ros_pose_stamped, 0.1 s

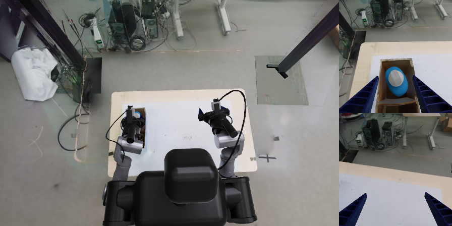R 443 -207 308, 81 16 -56, 19 -98 0, 103. L 429 219 244, 77 0 -64, 1 -100 1, 63. Camera 57 41 1389, 31 -2 -95, -4 -100 1
right_pose: {position: {x: 0.4428, y: -0.2073, z: 0.3083}, orientation: {x: -0.880, y: -0.084, z: -0.465, w: 0.044}}
right_gripper: {position: 0.1034}
left_pose: {position: {x: 0.4285, y: 0.2190, z: 0.2435}, orientation: {x: 0.904, y: 0.005, z: 0.427, w: 0.001}}
left_gripper: {position: 0.0630}

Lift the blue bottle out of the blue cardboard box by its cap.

left_pose: {position: {x: 0.4280, y: 0.2179, z: 0.2382}, orientation: {x: 0.905, y: 0.004, z: 0.425, w: -0.004}}
left_gripper: {position: 0.0618}
